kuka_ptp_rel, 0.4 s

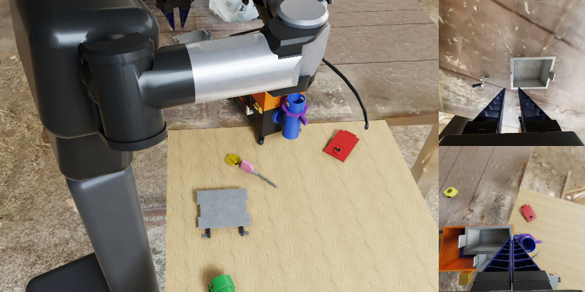R joints -96 -34 68 -90 -63 88 -8, 485 -16 262, 50 -3 -86, -6 -100 0, 4. L joints -58 82 -70 -62 106 68 8, 368 504 115, 0 -1 -100, 100 0 0, 30. Camera -108 -718 895, 32 61 -73, 89 -46 0

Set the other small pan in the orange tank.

R: PTP_REL {A1 0.37, A2 -0.13, A3 0.54, A4 -0.97, A5 1.44, A6 -0.18, A7 1.16}
R: GRIP(0.0)
L: PTP_REL {A1 -0.06, A2 -0.03, A3 -0.01, A4 0.08, A5 0.01, A6 0.04, A7 0.07}
L: GRIP(29.0)
